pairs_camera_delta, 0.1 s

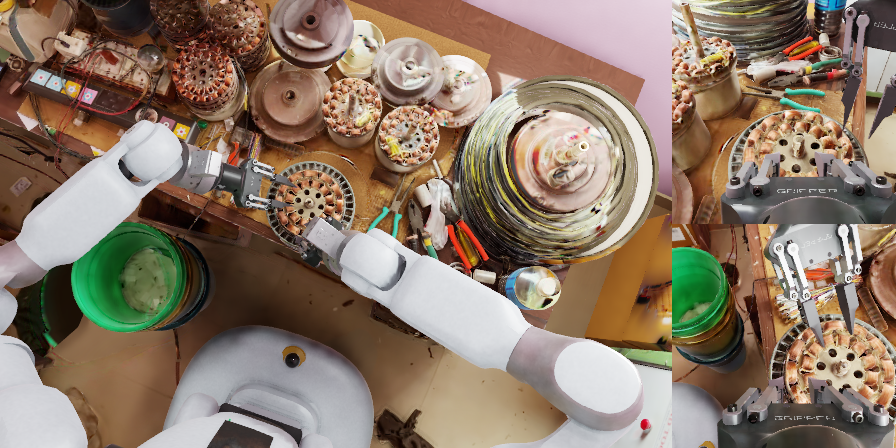R -65 15 1239, -40 -17 90, 56 -82 10, 25. L -87 -55 1257, 75 20 63, -15 98 -12, 36. Camera 1351, 1 -12 -99

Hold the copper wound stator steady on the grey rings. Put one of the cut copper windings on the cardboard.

R: position x=-4 y=-2 z=+5 rotation rx=-0.5 ry=+0.2 rz=-1.1 grip=-2 | L: position x=+0 y=+0 z=+0 rotation rx=+0.0 ry=+0.0 rz=+0.1
